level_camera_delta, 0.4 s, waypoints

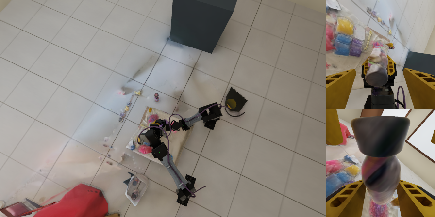R -62 1138 153, -100 9 0, -5 -56 83, 55. L -61 1067 112, -19 82 54, -1 -56 83, 92. Camera 1285, 1 97 25, 100 -1 0

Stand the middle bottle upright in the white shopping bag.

R500501500500499500460 L503514496495501497501
